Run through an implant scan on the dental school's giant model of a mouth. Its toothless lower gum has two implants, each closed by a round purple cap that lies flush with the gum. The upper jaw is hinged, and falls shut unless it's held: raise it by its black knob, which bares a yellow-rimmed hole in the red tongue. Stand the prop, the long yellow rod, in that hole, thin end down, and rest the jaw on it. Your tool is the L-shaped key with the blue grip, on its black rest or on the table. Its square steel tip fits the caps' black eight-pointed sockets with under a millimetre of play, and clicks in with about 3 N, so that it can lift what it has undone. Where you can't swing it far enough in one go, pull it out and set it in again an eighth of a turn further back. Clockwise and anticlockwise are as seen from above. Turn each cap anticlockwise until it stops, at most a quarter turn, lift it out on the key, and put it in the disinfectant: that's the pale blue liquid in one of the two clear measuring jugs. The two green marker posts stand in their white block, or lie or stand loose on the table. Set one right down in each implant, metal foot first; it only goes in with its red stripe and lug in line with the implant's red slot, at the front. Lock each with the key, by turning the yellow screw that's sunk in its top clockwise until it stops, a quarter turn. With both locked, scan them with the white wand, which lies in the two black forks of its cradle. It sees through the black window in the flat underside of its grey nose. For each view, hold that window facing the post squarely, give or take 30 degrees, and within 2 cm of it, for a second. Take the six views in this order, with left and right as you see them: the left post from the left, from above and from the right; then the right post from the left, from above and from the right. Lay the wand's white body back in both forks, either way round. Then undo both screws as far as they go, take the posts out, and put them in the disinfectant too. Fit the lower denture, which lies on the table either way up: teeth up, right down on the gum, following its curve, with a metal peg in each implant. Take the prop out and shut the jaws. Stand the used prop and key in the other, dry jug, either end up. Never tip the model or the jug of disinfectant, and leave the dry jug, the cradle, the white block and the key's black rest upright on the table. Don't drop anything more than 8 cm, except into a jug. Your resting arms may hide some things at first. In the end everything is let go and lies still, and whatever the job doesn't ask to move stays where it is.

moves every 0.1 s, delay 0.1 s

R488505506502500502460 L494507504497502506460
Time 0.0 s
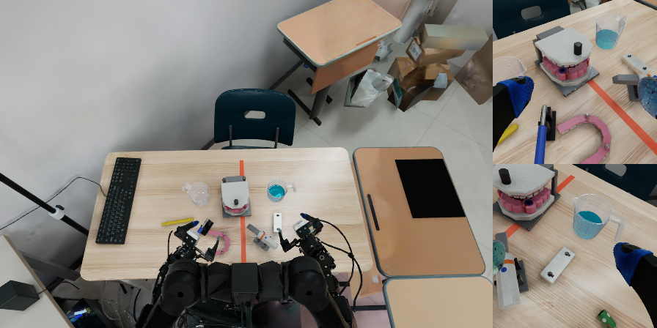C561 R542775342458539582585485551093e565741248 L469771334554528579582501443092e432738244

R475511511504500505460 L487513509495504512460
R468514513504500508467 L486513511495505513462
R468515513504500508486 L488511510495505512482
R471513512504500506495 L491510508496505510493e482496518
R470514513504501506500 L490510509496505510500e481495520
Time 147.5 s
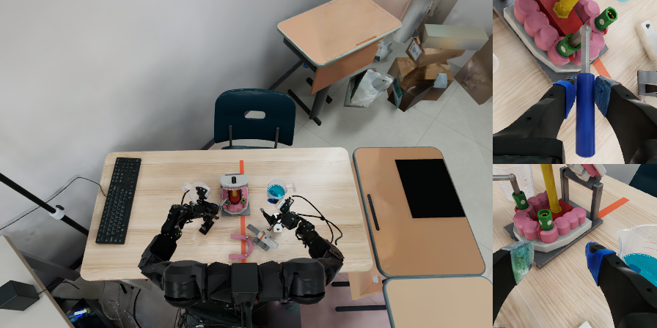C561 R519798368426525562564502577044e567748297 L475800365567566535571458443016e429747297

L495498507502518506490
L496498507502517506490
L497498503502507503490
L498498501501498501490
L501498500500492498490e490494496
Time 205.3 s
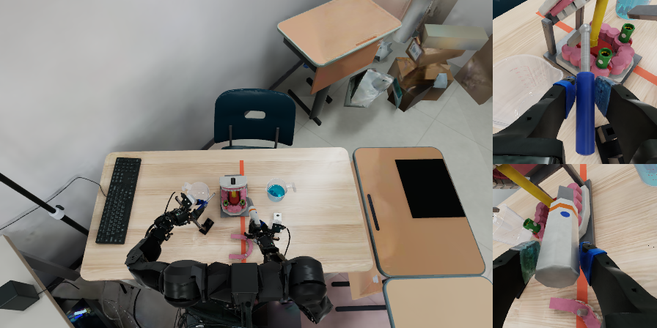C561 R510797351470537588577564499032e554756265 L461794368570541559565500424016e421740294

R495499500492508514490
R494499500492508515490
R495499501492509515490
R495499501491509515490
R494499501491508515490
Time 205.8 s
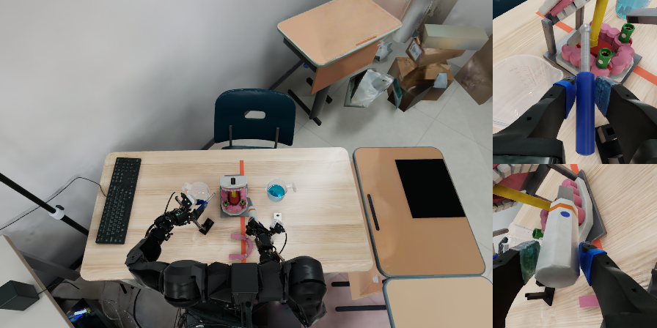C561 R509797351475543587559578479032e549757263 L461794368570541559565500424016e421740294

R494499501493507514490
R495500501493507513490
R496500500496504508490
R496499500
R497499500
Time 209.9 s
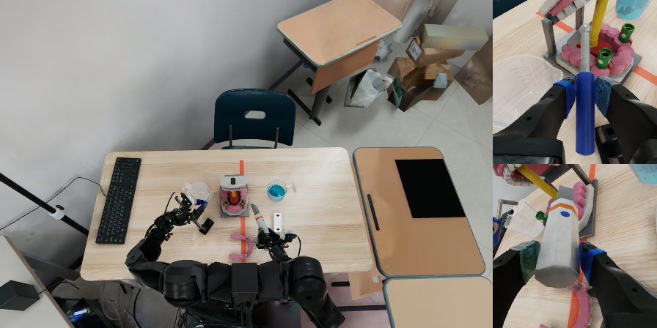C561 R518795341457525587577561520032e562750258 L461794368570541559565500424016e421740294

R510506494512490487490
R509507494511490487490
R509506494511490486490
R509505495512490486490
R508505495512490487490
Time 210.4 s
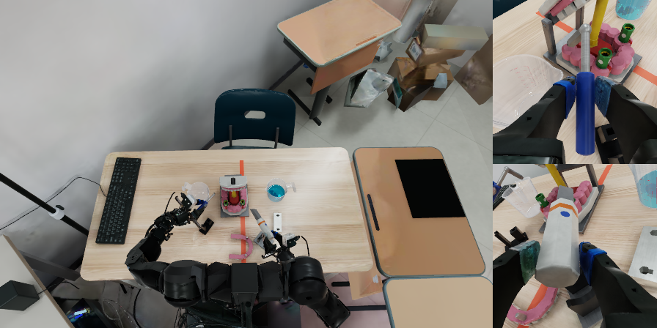C561 R522798337446518582581536545032e566749262 L461794368570541559565500424016e421740294

R508506495511490487490
R507506494511490487490
R506506494512490487490
R506506494512490487490
R507505495512490486490
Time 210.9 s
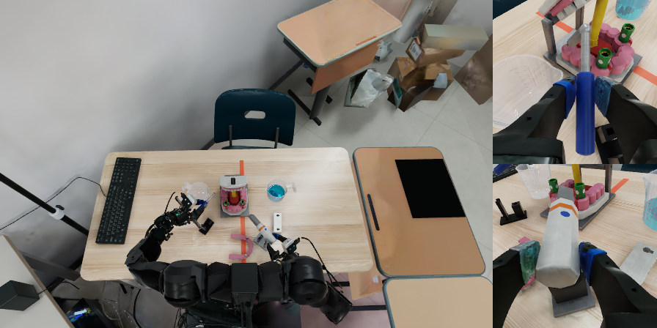C561 R523801334434514574575509565032e569749266 L461794368570541559565500424016e421740294

R507505495512490486490
R506505495512490487490
R505504496511491489490
R505503497509493491490
R504504499506496495490
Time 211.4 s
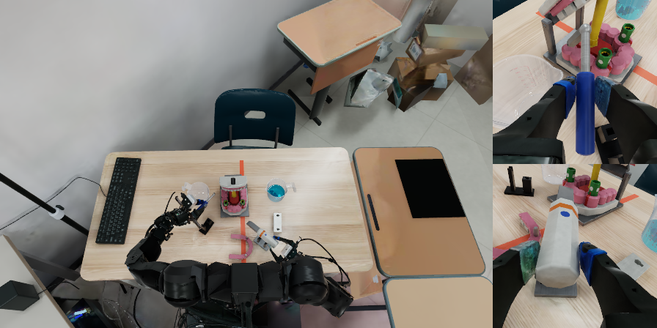C561 R525803331426516566563483575032e570749270 L461794368570541559565500424016e421740294

R502505500503498497490
R501506501502499498490
R499504500503498499490
hold
hold
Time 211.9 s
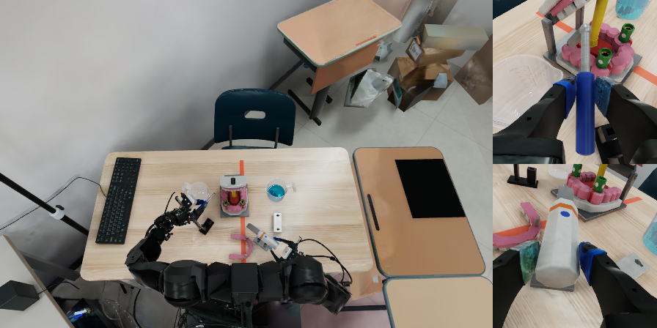C561 R526806331425516564560478577032e569750272 L461794368570541559565500424016e421740294

hold
R499498501
hold
hold
hold
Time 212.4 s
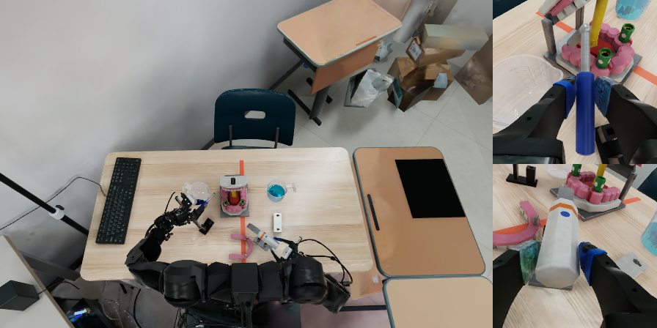C561 R526806331425515564560477577032e568751273 L461794368570541559565500424016e421740294

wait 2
R500505501
R500508501501501499490
R501508501
R501507499
R500507500
R500506500
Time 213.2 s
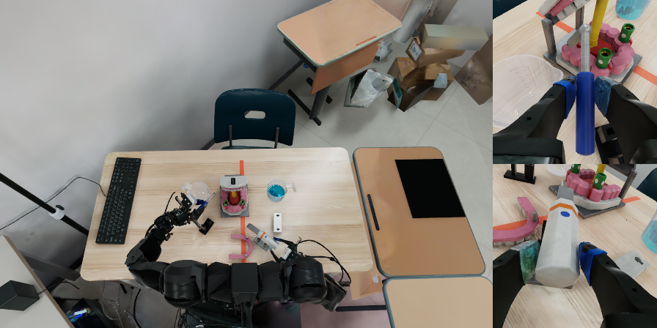C561 R525809331425515565561476576032e566752275 L461794368570541559565500424016e421740294

R500506500
R501507500
R500506500
R501503500
hold
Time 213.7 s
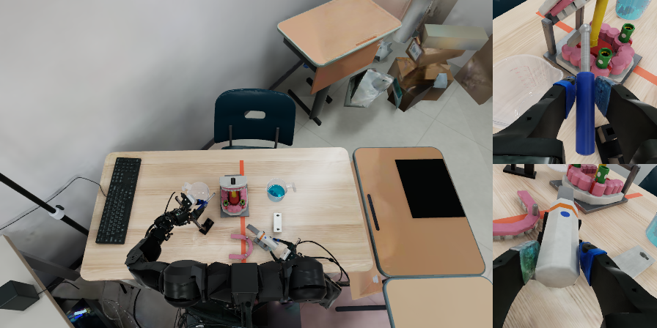C561 R525811331425515565561476576032e563754277 L461794368570541559565500424016e421740294

hold
hold
R501501499500500500524
R501501499500500500524
R500501500500500500521
R500501500500500500505
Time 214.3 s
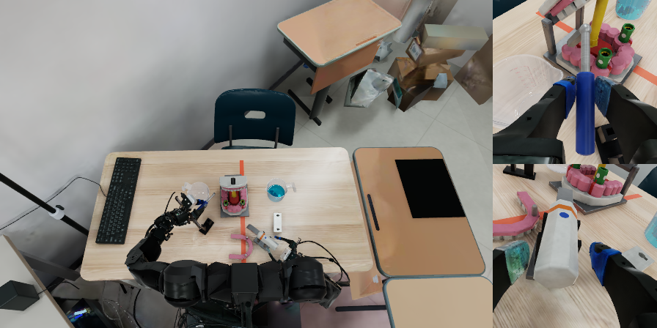C561 R525811331425514565561476576054e563754277 L461794368570541559565500424016e421740294

hold
hold
hold
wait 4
R508498493 L512498497494500501490
R517496486 L524496495488500501490
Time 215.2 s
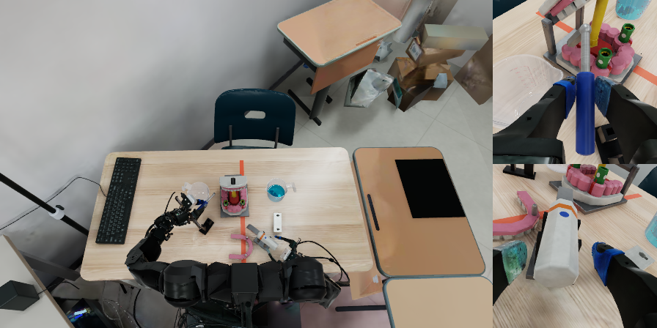C561 R525811331425513565561476576055e564753276 L461796368568545558566498425016e421740294

R521496483 L536491492485502500490
R518496485 L538492492484502501490
R512492489501502499490 L539491493484502501490
R510489491501502498490 L541492491483502500490
R505485492501502498493 L540492491483502501490
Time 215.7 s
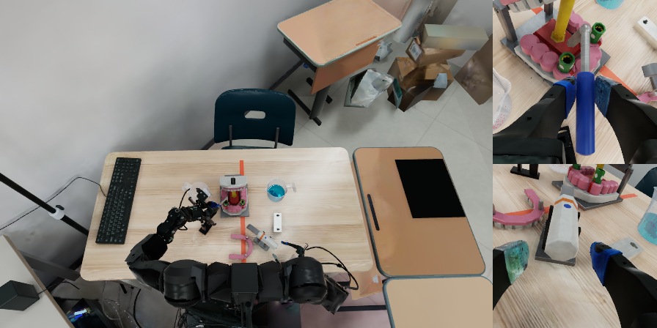C561 R532808325425514565561475576050e568751272 L476794364568560543566478428016e422740297

R502480494502502499500 L539493492483502501490
R489483506498504502500 L529498506486504500490
R479488518494506504500 L519505518488506500490
R482491516496504504500 L506506518493502501490
R483493518496503504500 L502501510499498500490
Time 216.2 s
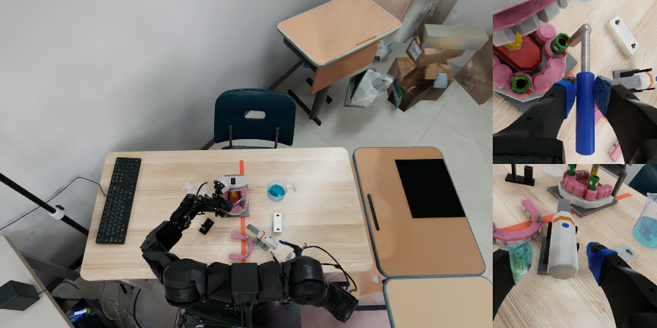C561 R527801327429515569566478572046e572747267 L490794366569569522563459434016e430742306

R481498524493504503500 L502501500501496499490
R475494529494505505500 L502502498501495498490
R475494529494506506500 L501505496500495498490
R478497525494505505500 L500505497500495499490e501509490
R481496522495504504500 L500504497500496499490e502508491
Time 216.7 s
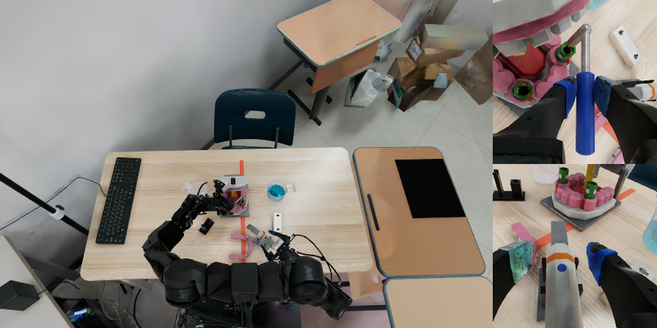C561 R516802338434521572572491569046e568750269 L490795366568567529566460437016e431743306

R485497517495503503500 L502503497500497498490
R491498509497502502500 L503501497
R493498508498502502500 L502501499
R494499509497502502500 L502500499
R493498510498502502500
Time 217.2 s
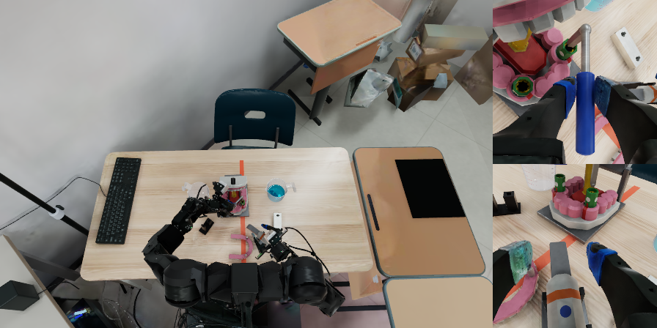C561 R511801344436523573575497566046e564753271 L491796366568566530567459439016e431745304

R494498508498502502500
R495499506498502502500
R496499507
R496499507498501501500
R495499507
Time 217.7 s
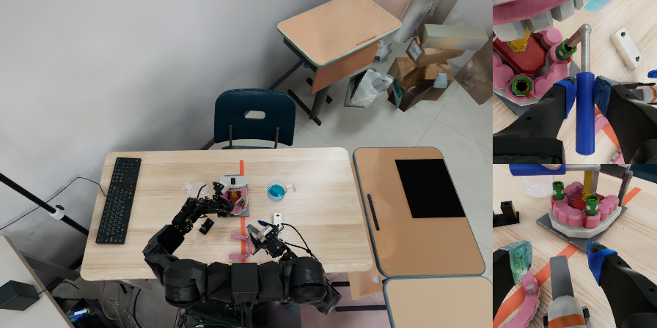C561 R507800347437523574576500565046e562754272 L491796365568566530567458439016e431745304

R497499503
R499499502e496502497
Re496501496
hold
R501502498
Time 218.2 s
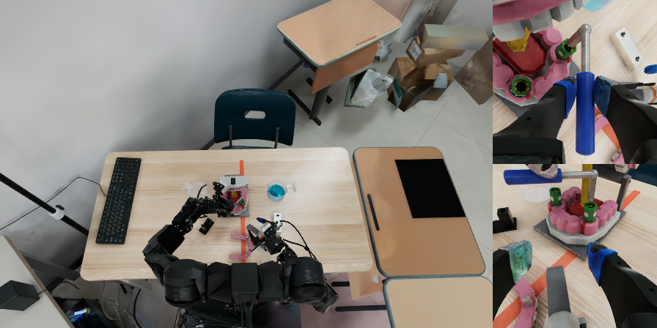C561 R507800349437523574577501564046e560755273 L491796365568566530567458439016e431745304

R501501498
R501501498
hold
hold
hold
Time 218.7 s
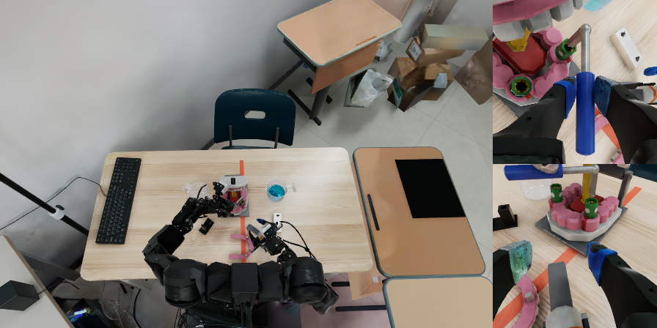C561 R507800348437524574577502564046e560755272 L491796365568566530567458439016e431745304

hold
L499502500499503500490
L499503499499505500490
L498503501499504501490
L499500502
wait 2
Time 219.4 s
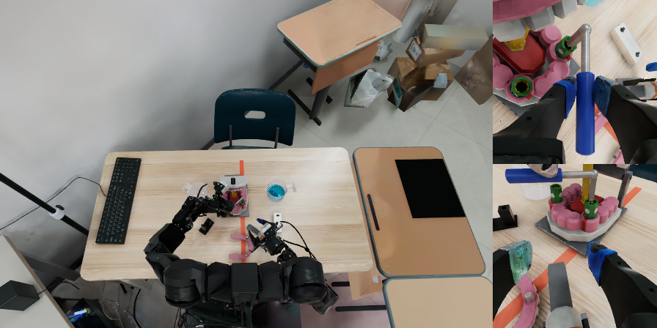C561 R507800348437524574577502564046e560755272 L491797365569567527565458437016e432745305

hold
hold
hold
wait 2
L499501500
L499502499
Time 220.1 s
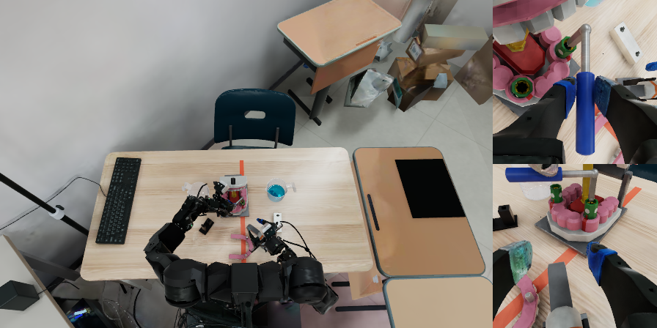C561 R507800348437524574577502564046e560755272 L491797365570567526565458436016e432745305

L499504500
L500505500
L500506499
L500506499
L499506498
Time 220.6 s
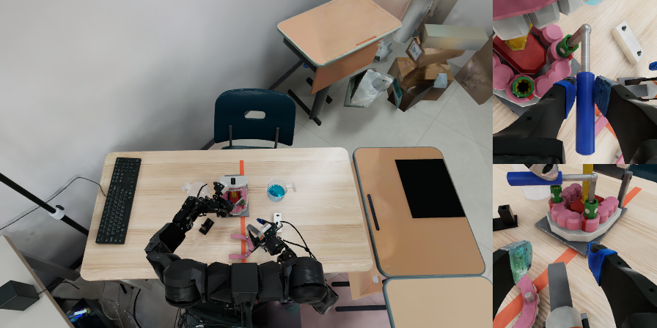C561 R507800348437524574577502564046e560755272 L490798366570567527564458436016e433745306

L498507498
L498506498
L499508498
L499507498
L498505498
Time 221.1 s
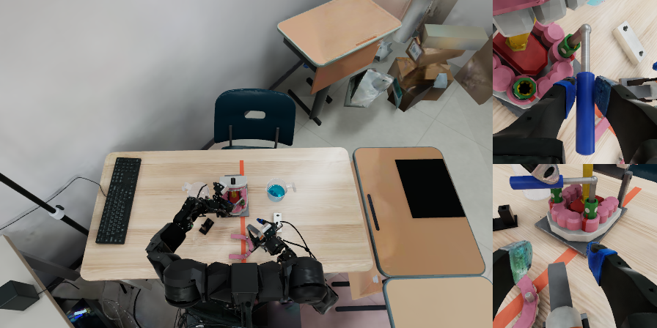C561 R507800348437524574577502564046e560755272 L491799366571566527564458436016e433745306

L498504498
L498504498
L498504498
L498504498
L498504498
L498504498
L498504498
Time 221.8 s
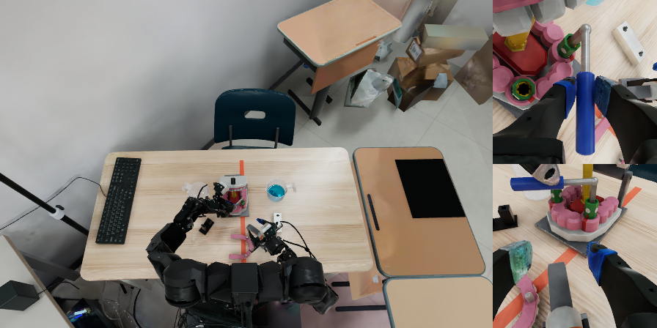C561 R507800348437524574577502564046e560755272 L491799366571565527564458436016e434746306

L498503498
hold
hold
L503498499500493499490
L506496499500487499490
L506497497500484499490
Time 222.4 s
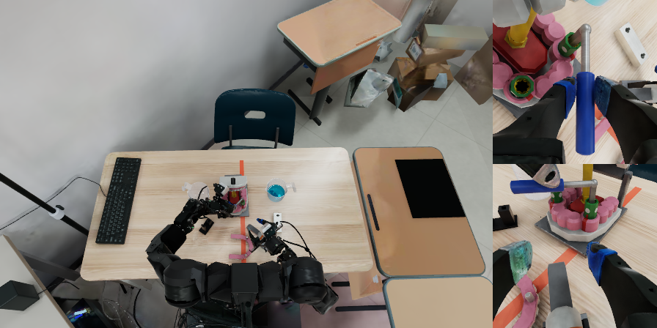C561 R507800348437524574577502564046e560755272 L492800365568566532569457442016e433747303

L506496496501483499490
L507497496501482499490
L508497496501482498490
L509497497501482498490
L509497498501482498490
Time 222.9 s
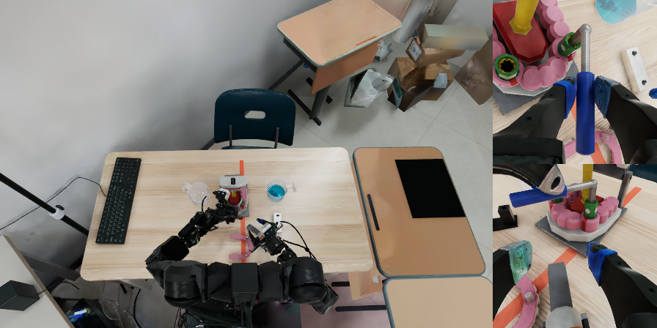C561 R507800348437524574577502564046e560755272 L494800363554566552584458466016e434751296

L508497498500482499490
L508497499500482499490
L508497499501482498490
L509497500501482498490
L508498500500482499490
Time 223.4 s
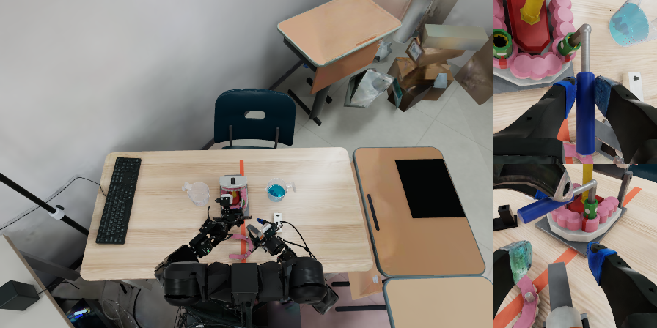C561 R507800348437524574577502564046e560755272 L497800363537566565590458491016e440756291

L507499501500482499490e532513484
L507499501500483499490e534512482
L507499501500483498490
L501498501500498498490
L497497501501513498490
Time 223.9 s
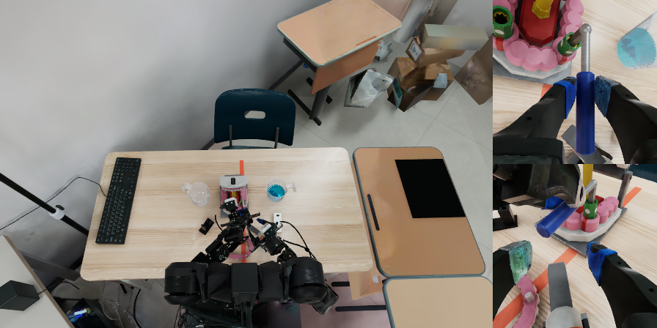C561 R507800348437524574577502564046e560755272 L500800363519566573590458514016e453760286

L496498502500512498490
L499499501500504500490e500501497
L502497503e509502495
L503497504
L503493505
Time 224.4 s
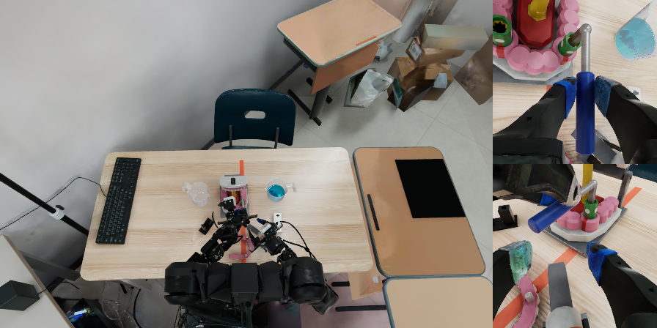C561 R507800348437524574577502564046e560755272 L499800363526566570591459505016e450760285

L504490505
L503488503
L501487503e504501495
L501484502502500498490e504502493
L501481501503500497490
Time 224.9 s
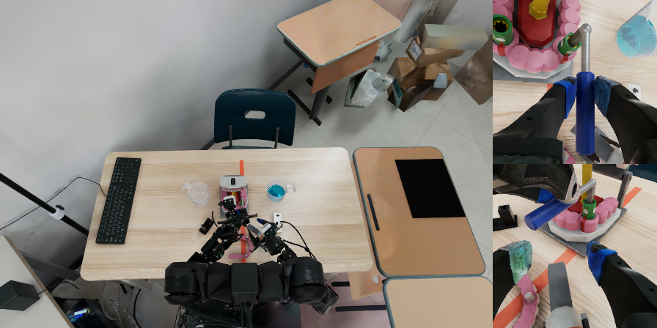C561 R507800348437524574577502564046e560755272 L499798362526568568591459506016e450760285

L499484503503506497490
L494490505503512498490
L490494507502516499490e483495505
L490493509503517500490e484495507
L490493510503517499490
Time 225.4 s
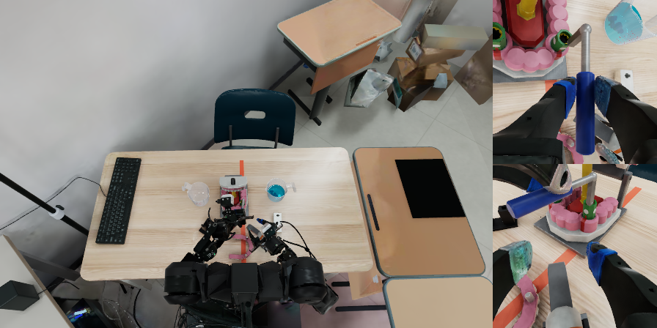C561 R507800348437524574577502564046e560755272 L498796361542568561589457486016e445759285

L490494509503517499490
L490492511503517499490
L492492511503518499490
L492492512503518499490
L493493511503518500490
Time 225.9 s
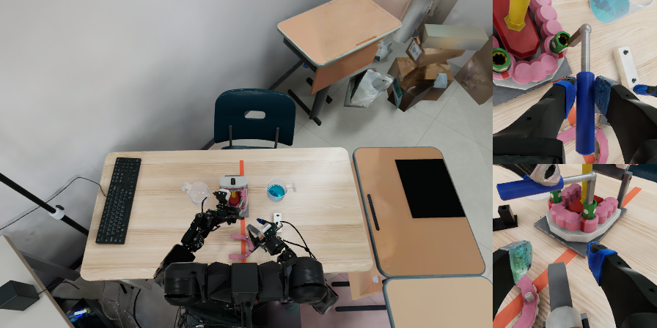C561 R507800348437524574577502564046e560755272 L494796362559567544580456459016e438755291

L493493511503517499490
L495493511503517499490
L496493510502510499490
L498491511502509499490
L500491509501513500490
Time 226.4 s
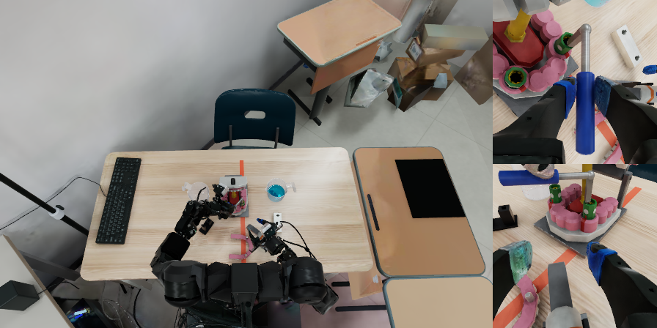C561 R507800348437524574577502564046e560755272 L491796363568568528568456441016e437752298

L501493509503503499490
L504496507504492497490
L505499500503492496490
L503498499502496498490
L502493504502498498490
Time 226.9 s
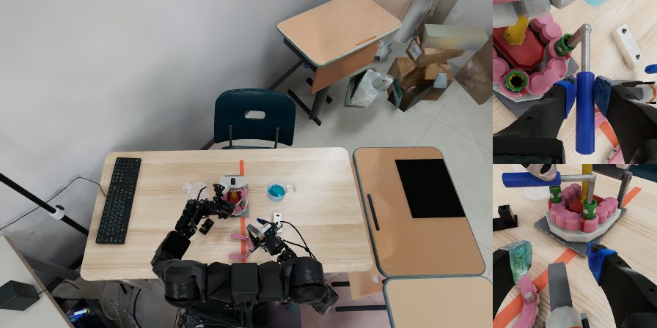C561 R507800348437524574577502564046e560755272 L491797364567568530570457442016e437751299

L502493505502500498490
L501494504502500498490
L502493504502500498490
L501494503
L501496502
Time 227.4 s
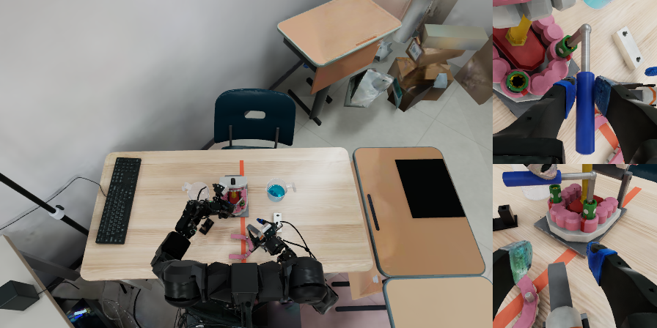C561 R507800348437524574577502564046e560755272 L491797364567567531570457443016e437752299

L500497502
L501498502
L501498502
L500499501
hold
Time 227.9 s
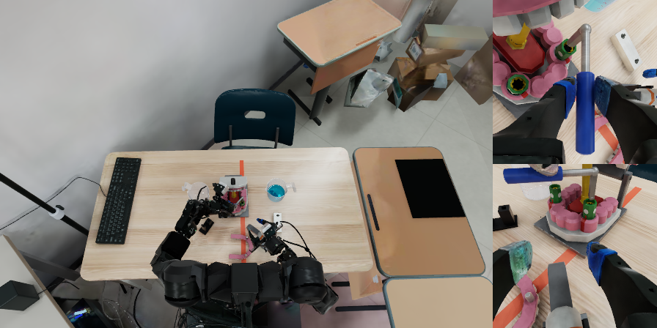C561 R507800348437524574577502564046e560755272 L491796365568566532569457442016e437751299

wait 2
L499503498500501500490
L497505496500502501490
L497507497
L498508498
L500508498
L501507498
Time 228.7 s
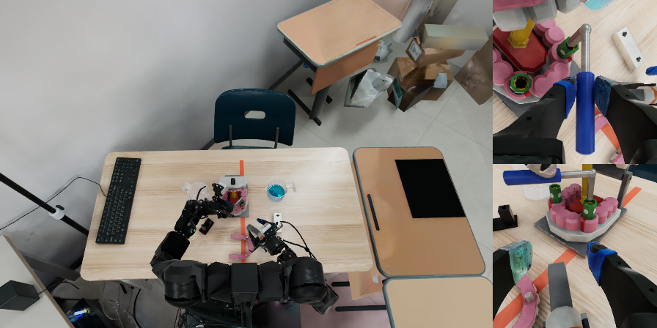C561 R507800348437524574577502564046e560755272 L490797365568566532569458441016e437751299

L500507497
L498508497
L498507497
L499507498
L500507498
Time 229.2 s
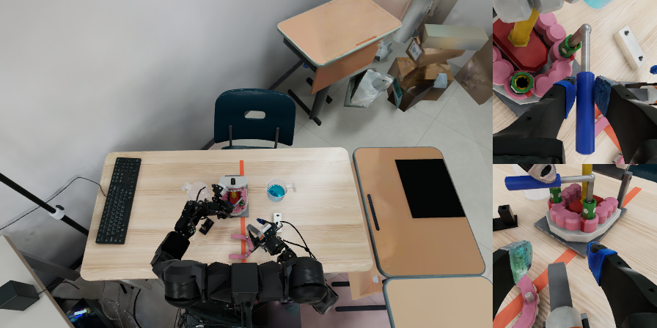C561 R507800348437524574577502564046e560755272 L490798365569565532568457440016e437752299

L500506498
L499505498
L499505498
L499505498
L499504498
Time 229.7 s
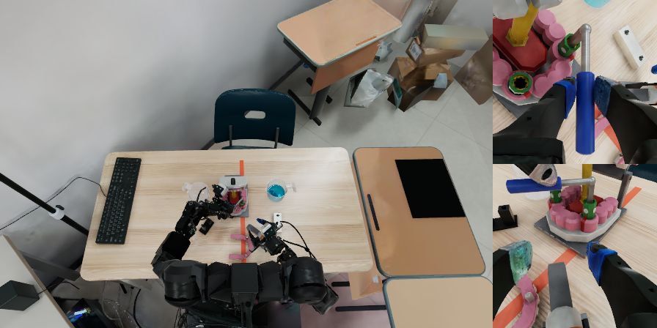C561 R507800348437524574577502564046e560755272 L491799365569565531568457440016e437752299

L499504498
L499503499
L499502499
L498502499
L499502499
